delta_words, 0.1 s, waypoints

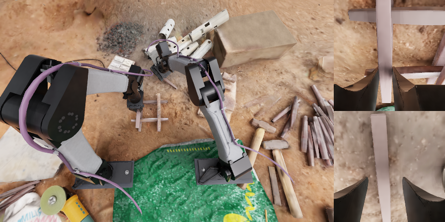R -20 652 493, -32 85 42, 69 -10 72, 53. L -146 609 240, -1 99 13, 100 1 2, 19. Camera 676, 1 93 36, 100 -1 0

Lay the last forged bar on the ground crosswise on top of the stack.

R right 4 down 12 near 8 tipnear 1 ccw 1 tipright 1 open 1 L down 18 near 4 tipnear 2 close 19
